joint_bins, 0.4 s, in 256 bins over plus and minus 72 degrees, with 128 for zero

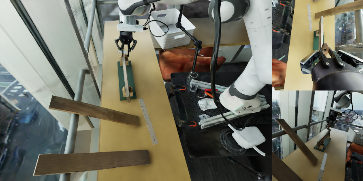R joints -23 40 -6 -77 29 104 39, 657 -224 228, 5 45 -89, 97 17 14, 31. Camera 569 499 827, 2 -60 -80, -100 -3 0

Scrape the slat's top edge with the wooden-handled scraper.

133 119 130 113 132 134 129 0
